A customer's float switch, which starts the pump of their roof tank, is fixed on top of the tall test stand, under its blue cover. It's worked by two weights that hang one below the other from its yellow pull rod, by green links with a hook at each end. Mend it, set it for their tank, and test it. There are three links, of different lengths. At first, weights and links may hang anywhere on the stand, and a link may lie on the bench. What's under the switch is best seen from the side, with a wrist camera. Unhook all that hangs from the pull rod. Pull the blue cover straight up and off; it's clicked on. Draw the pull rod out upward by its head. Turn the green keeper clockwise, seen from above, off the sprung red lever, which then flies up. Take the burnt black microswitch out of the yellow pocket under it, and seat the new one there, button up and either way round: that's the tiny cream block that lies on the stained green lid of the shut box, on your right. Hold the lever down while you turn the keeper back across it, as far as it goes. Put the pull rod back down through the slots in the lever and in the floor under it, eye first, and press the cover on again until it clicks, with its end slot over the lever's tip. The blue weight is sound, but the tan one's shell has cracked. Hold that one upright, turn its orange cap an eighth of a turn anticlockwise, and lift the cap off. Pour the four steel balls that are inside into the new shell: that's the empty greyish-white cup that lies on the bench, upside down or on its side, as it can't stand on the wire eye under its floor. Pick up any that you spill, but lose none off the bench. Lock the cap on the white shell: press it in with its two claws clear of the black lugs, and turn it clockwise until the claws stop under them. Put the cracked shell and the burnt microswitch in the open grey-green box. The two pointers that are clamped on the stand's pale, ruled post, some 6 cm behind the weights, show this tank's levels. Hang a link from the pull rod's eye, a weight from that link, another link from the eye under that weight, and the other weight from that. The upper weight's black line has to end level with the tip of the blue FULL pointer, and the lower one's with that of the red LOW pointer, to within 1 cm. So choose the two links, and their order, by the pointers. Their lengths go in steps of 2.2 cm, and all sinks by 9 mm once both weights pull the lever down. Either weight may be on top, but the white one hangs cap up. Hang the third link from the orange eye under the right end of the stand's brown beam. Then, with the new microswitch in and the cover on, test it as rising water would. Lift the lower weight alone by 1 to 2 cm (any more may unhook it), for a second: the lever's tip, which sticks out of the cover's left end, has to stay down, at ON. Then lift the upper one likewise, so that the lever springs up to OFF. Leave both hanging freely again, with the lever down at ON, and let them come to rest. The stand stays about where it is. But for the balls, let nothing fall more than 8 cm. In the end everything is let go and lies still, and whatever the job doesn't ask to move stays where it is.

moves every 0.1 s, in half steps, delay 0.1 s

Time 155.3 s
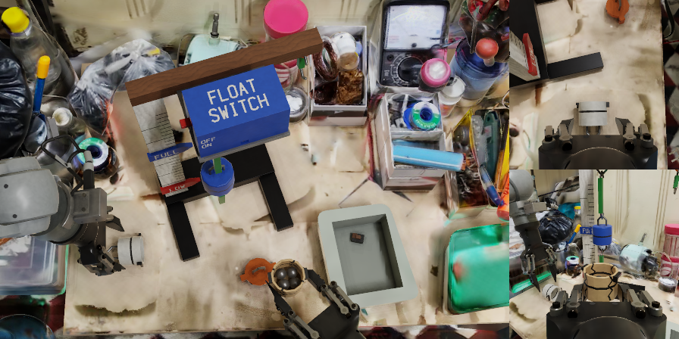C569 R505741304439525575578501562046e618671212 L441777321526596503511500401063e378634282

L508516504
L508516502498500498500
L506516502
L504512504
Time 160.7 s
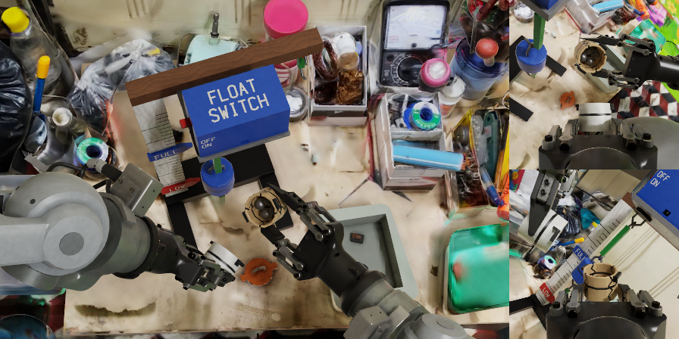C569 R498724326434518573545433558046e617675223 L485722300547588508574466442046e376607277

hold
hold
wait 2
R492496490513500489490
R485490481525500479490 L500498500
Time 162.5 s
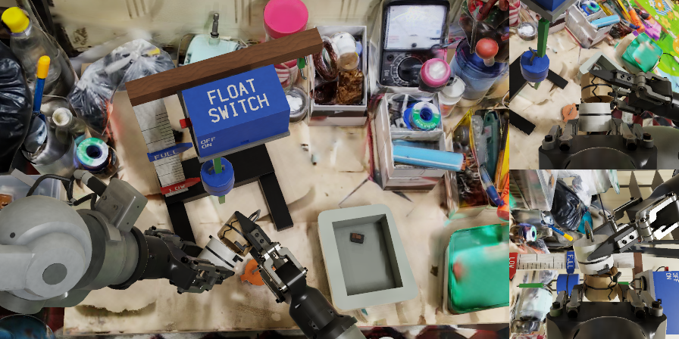C569 R489716315438498578496400494046e612682220 L484722302555581521570468436046e372607273

R492496490527500477490e487516473 L499512488527500477490e450560454
R492496490527500479490e484518463 L499512488525498477490e456562458
R496496492527502479490 L500510492527498475490
R496496492527502477490 L500510494527500475490
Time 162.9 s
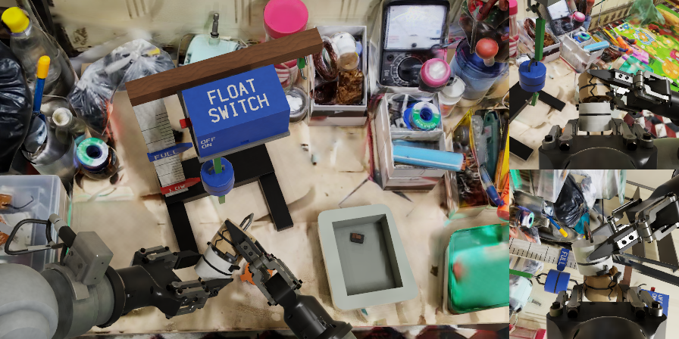C569 R487713313437491577480406472046e610684217 L485723301568563537564471429046e365618265

R494502490527502477490e485514471 L496516494525500479490
R492498490527500477490e480518461 L494516500527498479490
R496502494525502479490 L496516502527498479490
R498502494525502481490 L496514504525498481490e495564486
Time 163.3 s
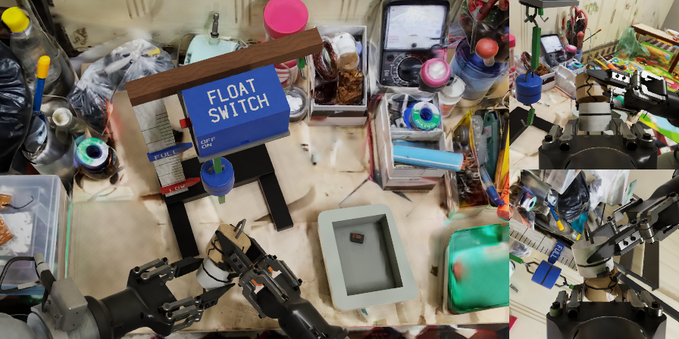C569 R485712311434485574465419453046e607687213 L485725300578542547560476423046e362628263

R500504496517502487490e483512469 L496514502517498489490e493552480
R498504496510502490490e478514457 L494510506519498485490
R504500500512504491490 L500504508527500479490
R504504500506502494490 L498516508529498479490e509582482
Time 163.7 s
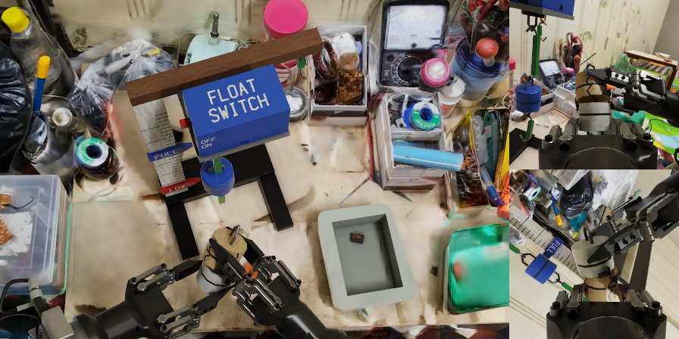C569 R484712309433483572458429444046e604689208 L485726300582523553557481420046e362641260

R504504502e480510463 L500516508529498479490e497600444
R502504500e480510463 L494514510517496489490
R508500506 L489508512504496498490
R506500504 L498496508
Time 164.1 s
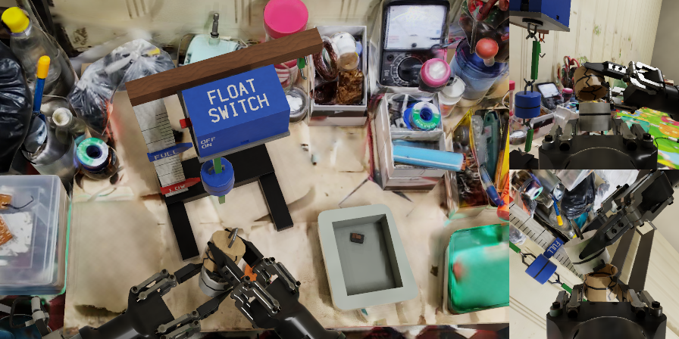C569 R484713309433483572458429444046e602690204 L485729301583509555556486418046e363653255

R504500502 L498496502
R504502502 L500496502
R504502502 L500496502
R504502502 L500496502
R504500500 L500496502
L500496502
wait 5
R513486515
R523472527
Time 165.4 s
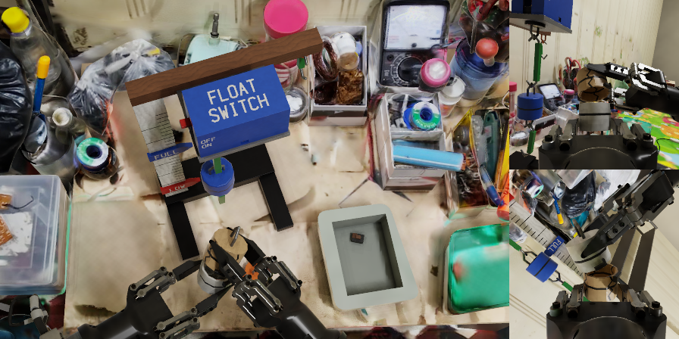C569 R485712310433483573458428445046e602689203 L485728301583509555556486418046e362653254

R529484527492504498490e505488476
R531504519484508497490e500488460 Le489514469
R540524512474512497490 L508480508505500486490e490538448
R542536510468514497490 L511464517505496472490
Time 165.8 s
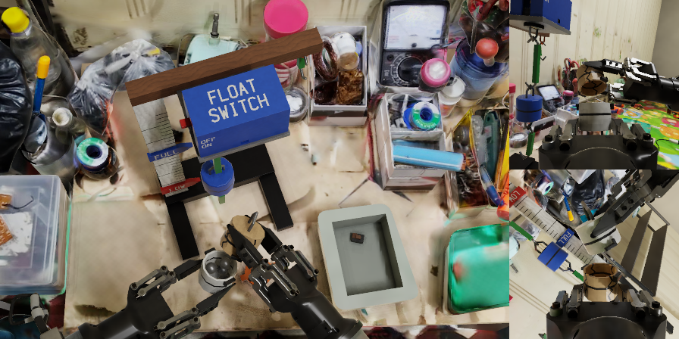C569 R492713314437494578453423456046e604686199 L486726301584504555555485418046e362658248

R542542504466512494490e509478470 L511460525507494468490
R540542502466512494490e507480472 L507460524507492468490e520602375
R544538508468516497490 L505460528506490466490e539602380
R540540506468514497490 L507460528506490466490
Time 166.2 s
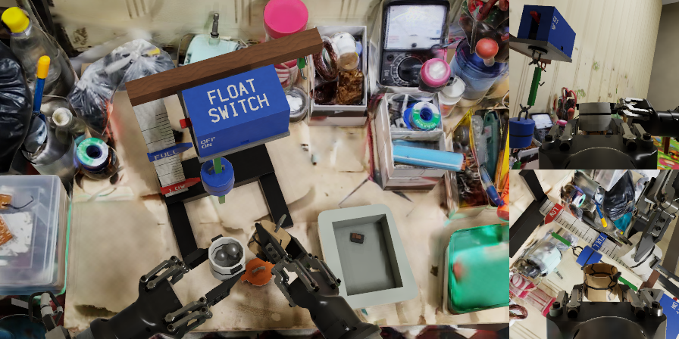C569 R502724316446517583447417483046e606682195 L490716304580481556552476418046e365673230

R540542506466512496490 L499480522516494491490
R542540506466512494490 L493498512525496513490
R542540508468514495490 L492506510527498519490e515518469
R540540508468514497490 L496504504527498517490e520524465
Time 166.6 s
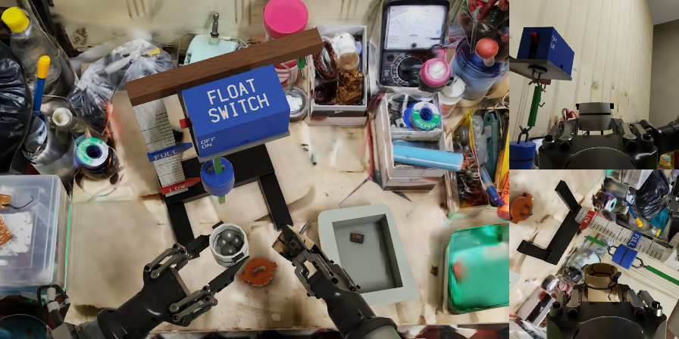C569 R511734316456540580444418511046e608680196 L490712307580473553553491416046e371683218

R540538510468512497490 L496506506527498517490
R542536512468512495490 L496504508527498517490
R544538512468514495490 L496502508529498517490
R542538512470514497490 L494502508527498517490
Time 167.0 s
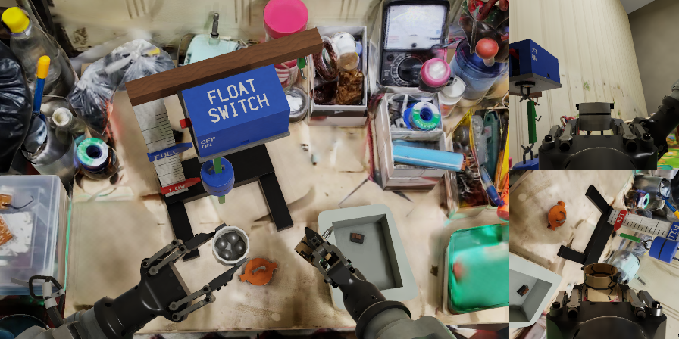C569 R520744317465562571444426537046e608682199 L490713307584473547552518417046e374687213

R540538512468514497490 L494502508502496502490
R544542512466514494490 L496502504479498487490e513510477
R541540516468514495490 L504506492469500481490e515510471
R543544514468514495490 L502502496469498481490
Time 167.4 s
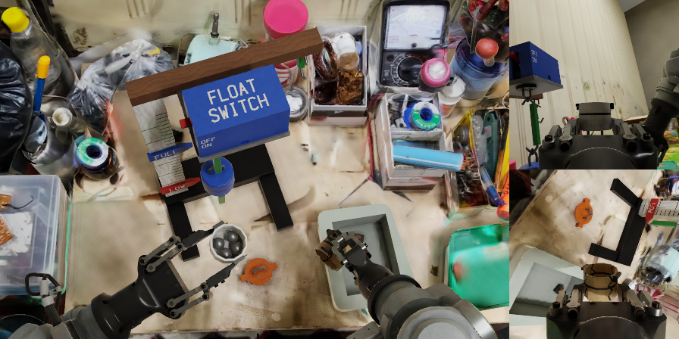C569 R528754317474579556447440560046e606687206 L489713308582472550554508416046e378690208

R542544512468514497490 L502502498482500489490
R543546514468514497490 L504502496e519512479
R544552512468514495490 L502504498e523516473
R542554512470514495490 L498504502
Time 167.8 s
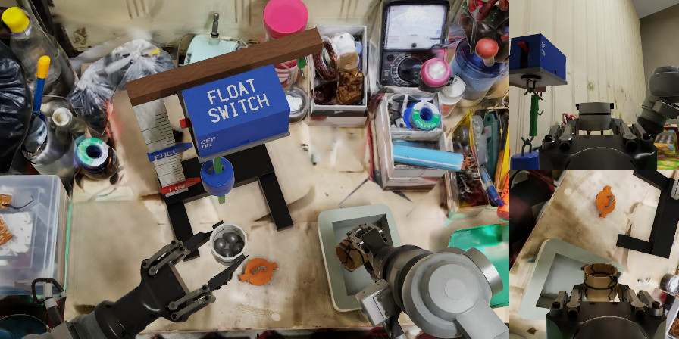C569 R538763319482591537452459578046e602691215 L490713307581472552554499416046e380691204

R520538507480508499490 L498504500
R508538504492504500490 L502504500e519512481
R502542500496502500490 L502504500e525514475
R500542498
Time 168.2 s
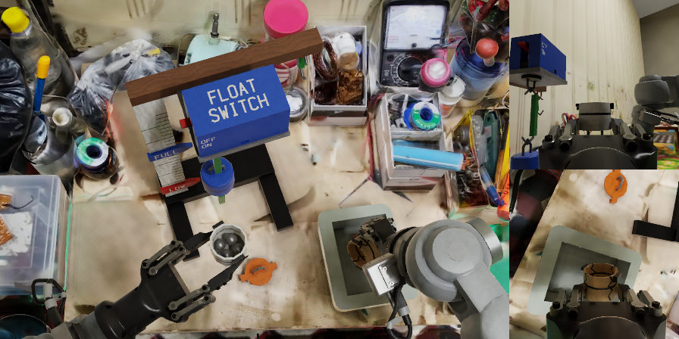C569 R541772319484594529455467583046e599694221 L490713307581472552554500416046e383693201

R500534500496500500490 L498504500
R500524500e501500512 L500504498
R498518502e504498510 L502504498e525514477
R500518500 L502504500e531516473
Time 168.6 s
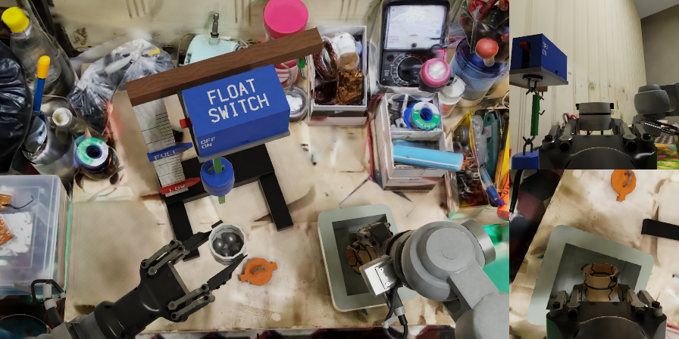C569 R541777319484595528456468584046e598695221 L490713307581473552554500416046e385694199

R500516500
R498514502 L498504502
R498514502 L500504500
R496512502 L500504498e525512479
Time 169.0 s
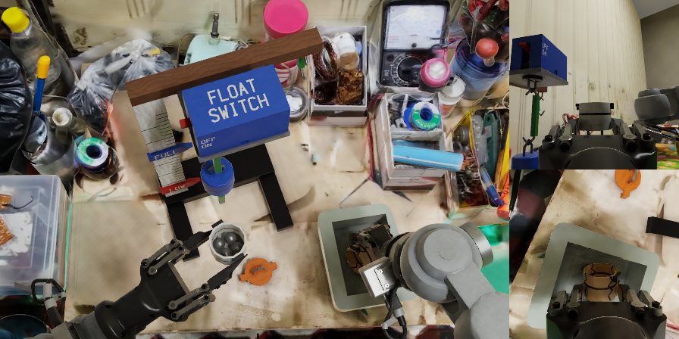C569 R542780319485595527456469584046e598695222 L490713308581472552554500416046e389696196

R496512500 Le531514475
R496508500
R498504500
R498502500
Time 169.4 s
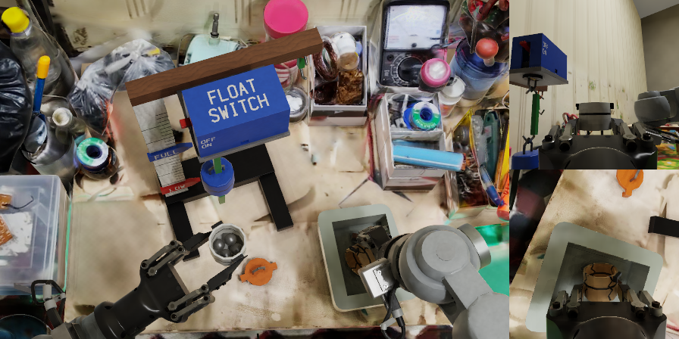C569 R542781319485595528456468584046e598696222 L490713307581472552554499416046e392697194

R496502500
R496502500
hold
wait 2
R500500502500500500514
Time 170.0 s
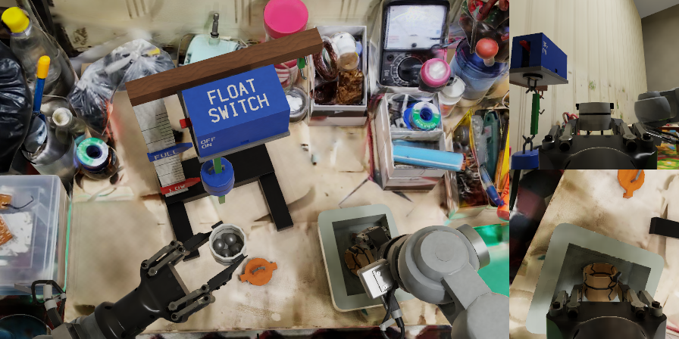C569 R541781319485595527455469584046e598696222 L490713307581473552554499416046e392697194

R500500502500500500512
R500500500500500500510
hold
hold
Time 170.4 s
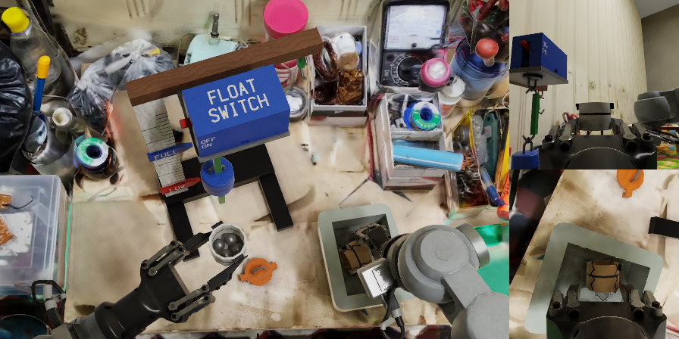C569 R541781320485595527455468584056e598696222 L490713307581473552554499416046e392697194

hold
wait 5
R500470500
R500438500
R498434502494494504500
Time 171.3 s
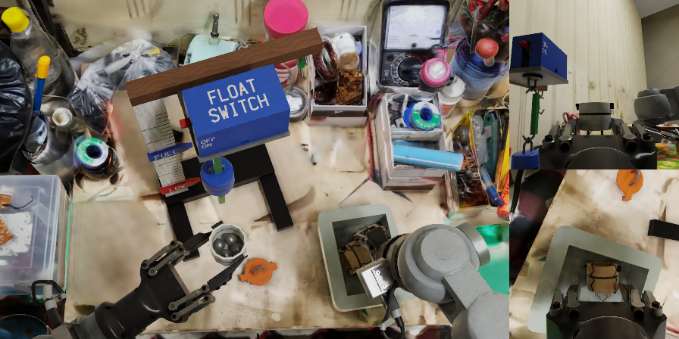C569 R541776318484595526455469584056e598695223 L490713307581473552554499416046e392697194

R492446500486490507500
R492464500478486509500
R486480495473482513500e515478569
R482492495471482513505e512474579
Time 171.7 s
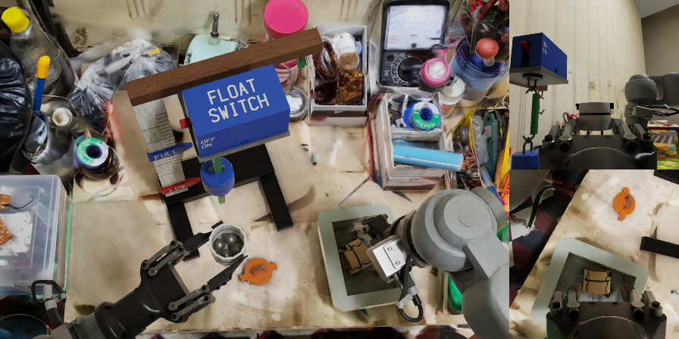C569 R536768317473596509448478583056e599693232 L490713307581473552554499416046e392697194

R484500489469482511505
R462506494469482513500
R440510501469482515500e462500590
R426512505471484515500e462490596
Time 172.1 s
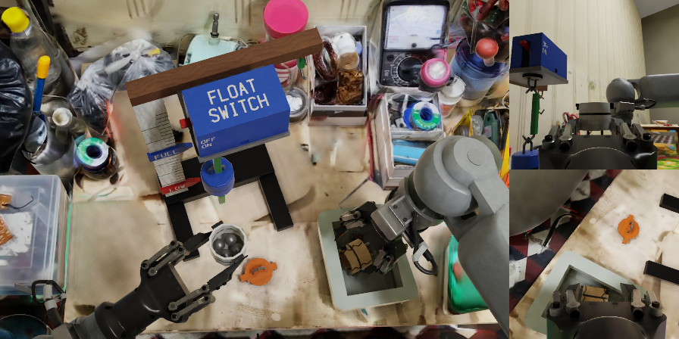C569 R527767315464592484438489578061e596691247 L490713307581473552554499416046e392697194

R436518503474486509500
R444518499478490507500
R446518502480488509500
R450518502482486509500
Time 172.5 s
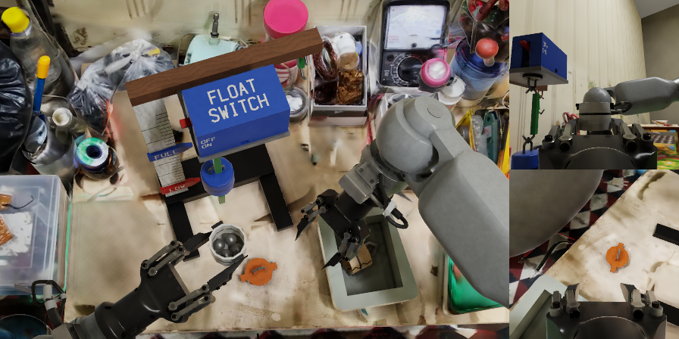C569 R515769316459585466432497573061e588689264 L490713307581473552554499416046e392697194

R454518502484488507500
R470514501488492503500
R478516501492492504500
R480514503494492506500e472482539
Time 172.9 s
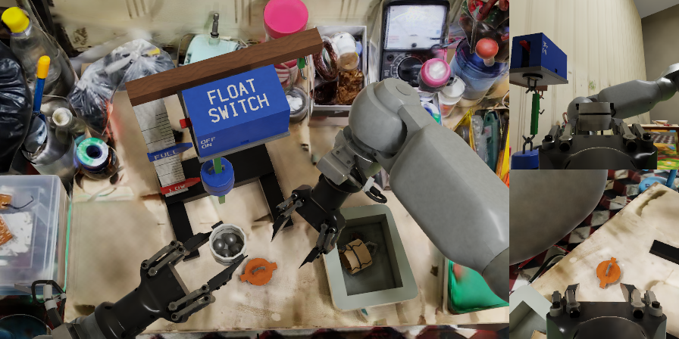C569 R507772317458579456427499568061e581686275 L490713307581473552554499416046e392697194

R480512501494492506500e474480539
R490512502494492502500
R490512500494494502500
R488508501
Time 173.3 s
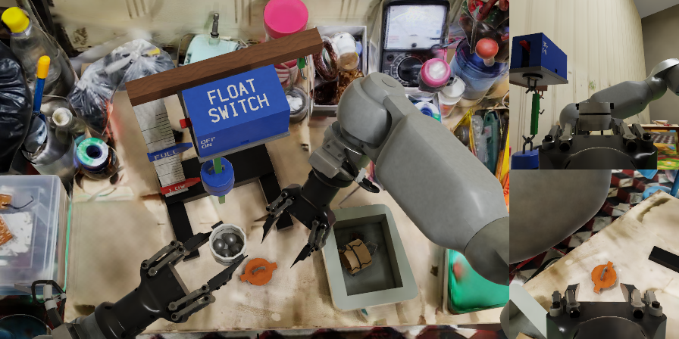C569 R504774317458576451423499564061e576683280 L490713307581473552554499416046e392697194

R490506504498496502500e489476528
R490504504498496502500e488470534
R500510502498494498500
R498510498
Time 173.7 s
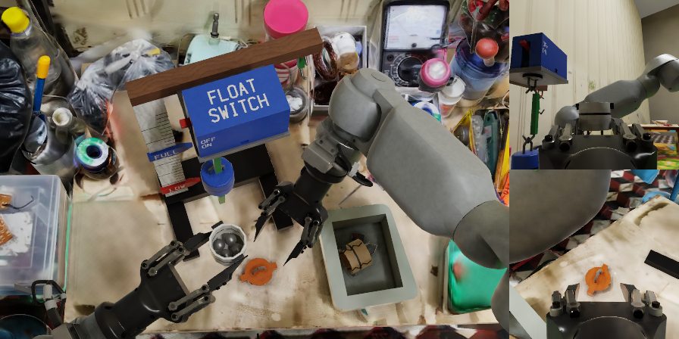C569 R502775317457574449422498562061e573680284 L490713307581473552554499416046e392697194

R496502500
Re497488512
Re500488510
R506500502
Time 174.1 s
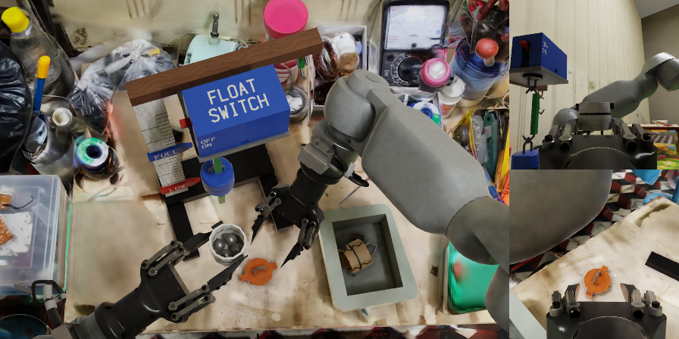C569 R501775317458574448421499561061e571680286 L490713307581473552554499416046e392697194

R504500500
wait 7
R492512492498500502500
R487524483
R485528479
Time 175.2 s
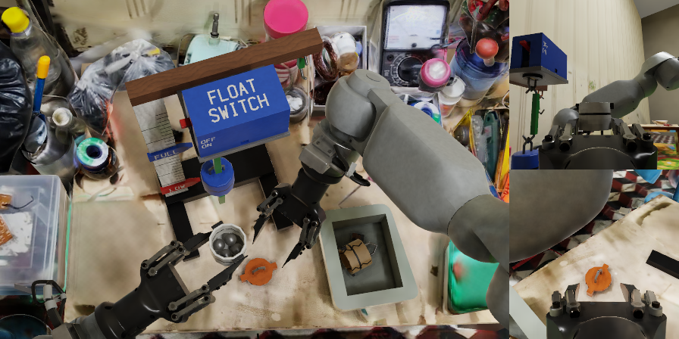C569 R500777316457574447421499562061e571679286 L490713307581473552554499416046e392697194

R489520481e498490510
R491514488e499484514
R503516488
R499514488
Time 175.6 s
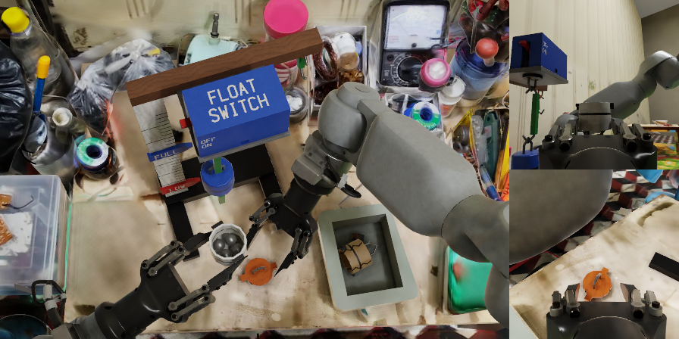C569 R498780314457573447421499562061e570679287 L490713307581473552554499416046e392697194

R496512490
R494512490
R492512490e496490510
R494512490e495486512
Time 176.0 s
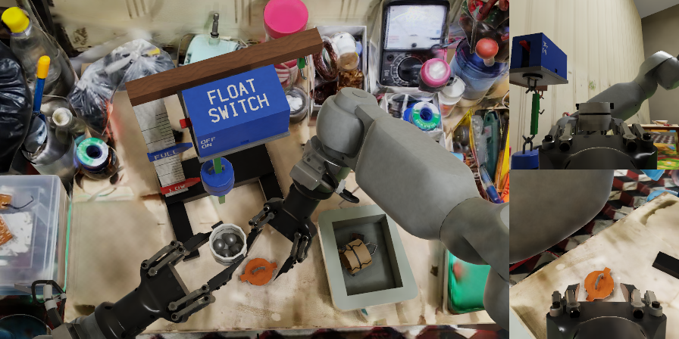C569 R497782312456573447422498562061e570678287 L490713307581473552554499416046e392697194

R502510494
R500506496
R496502498500498500460
R496502498500500500460
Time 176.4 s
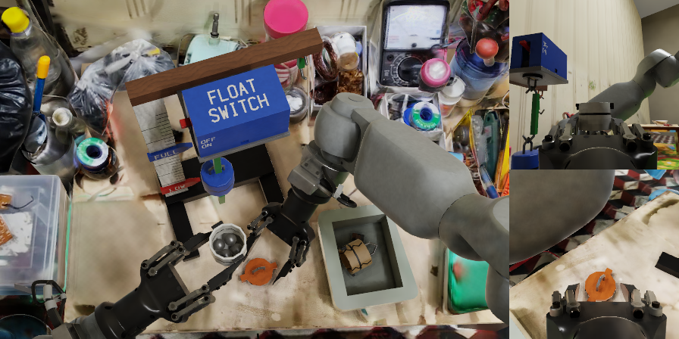C569 R497783311458573447421499561050e569677288 L490713307581473552554499416046e392697194

R496500500500500500460
R498500500500500500460
R500500500500500500460
R500500500500500500460
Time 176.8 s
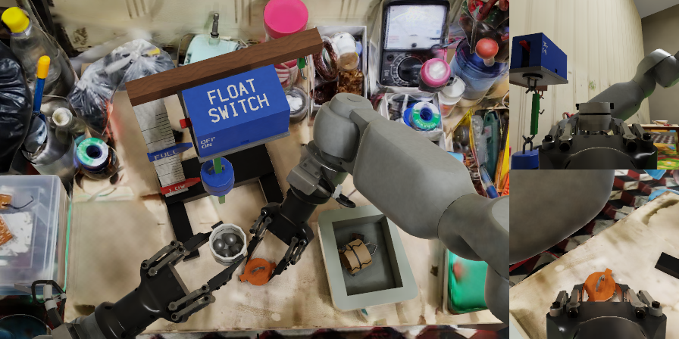C569 R497783311458573447421499562046e569677288 L490713307581473552554499416046e391697194

hold
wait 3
R500470500 L500514500496512506490
R500440500500502500490 L502526498489522512490
R500452504 L496518504494514508490
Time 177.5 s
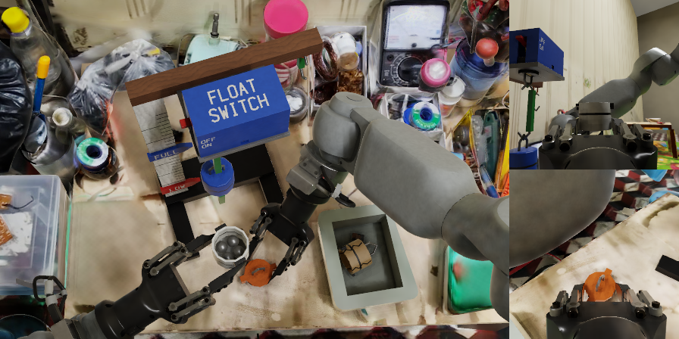C569 R497778311458573447422500562046e573675288 L490716307586478547547498412046e390697196

R504454504498510500490 L498516498496512506490e501504514
R504440500494520500490 L502524494492518508490e499504520
R508430506496522500490e562458495 L496520506492516508490
R510430508496522500490e562454493 L494520506494516510490
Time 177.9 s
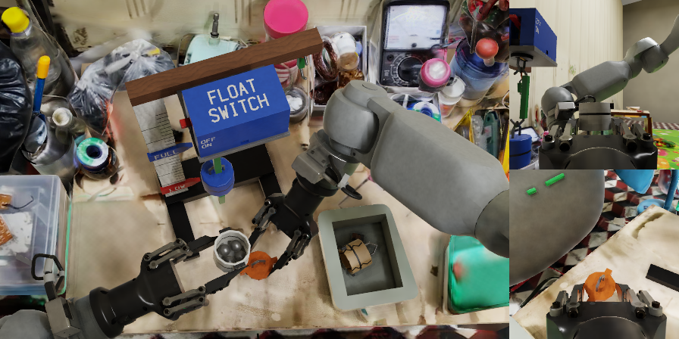C569 R497766312451572450430502571046e582670287 L490719307591484538538495407046e388697202

R512432503494524500490 L498526498492520510490
R512438501494522500490 L498522500492518510490
R510434504496522500490 L498522502492516510490
R506428506496524500490 L498524498492518510490
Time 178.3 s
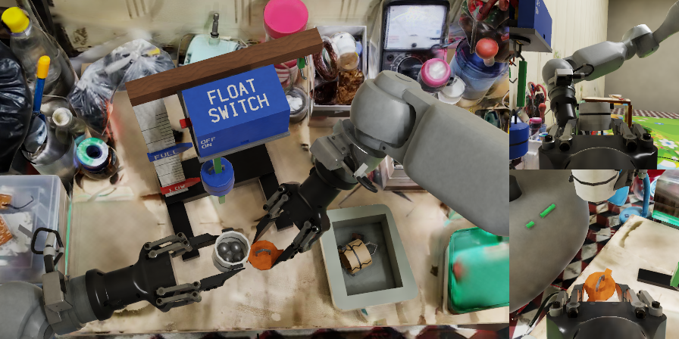C569 R499755312445570455441506580046e592664284 L490723306596491527527492404046e385696209

R508432506494522500490 L496522500494518508490
R508432506494524500490 L496514502496508504490
R506428506496526500490 L496506504
R508432506496522500490
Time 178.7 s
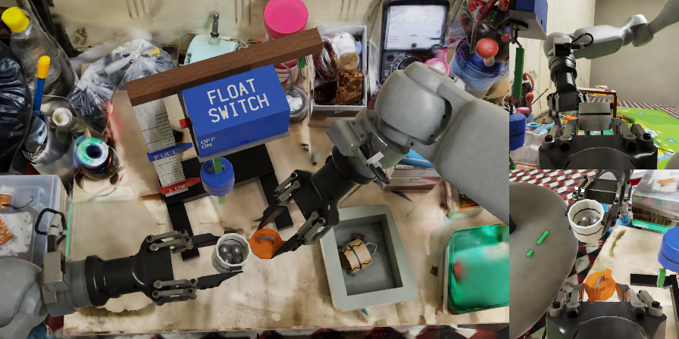C569 R500739314438569463459511590046e603657278 L490726306598496519518490402046e384696215

R508432506496522500490
R508428506496526500490
R508434504496522502490
R496438500496524500490
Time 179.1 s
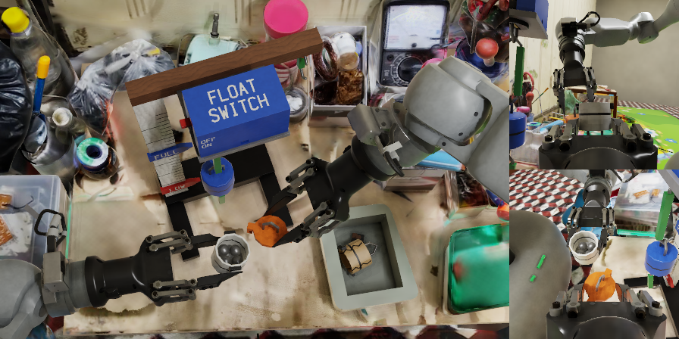C569 R501726315432568471474515595046e610652272 L490726306598496519518489402046e384696215

R484438493494528500490
R469444481494526500490
R465462476496522500490
R463474470496516500490
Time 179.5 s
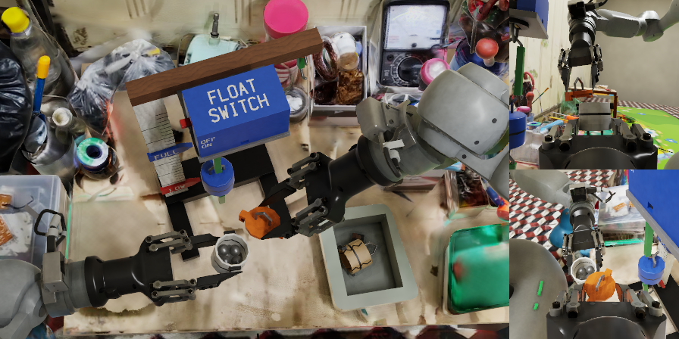C569 R495716313428567482494519598046e615650267 L490726306598496519518489402046e384696215

R471482477496514500490
R475486481498510502490
R481490483498508500490e504486498
R485492487498506500490e504482504
